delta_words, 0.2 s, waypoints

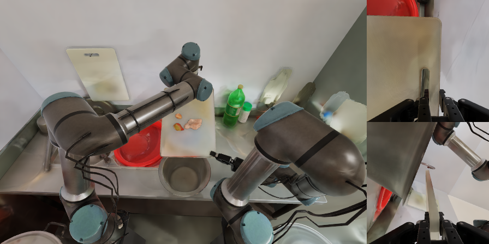R 152 743 437, -91 -16 38, -1 -91 -41, 18. L 36 586 770, 1 91 41, -1 -41 91, 21. Camera 928, 0 75 66, 100 -1 0

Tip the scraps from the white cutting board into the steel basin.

R right 1 up 1 near 1 tipaway 3 close 17 L right 2 up 20 near 10 tipaway 3 close 21
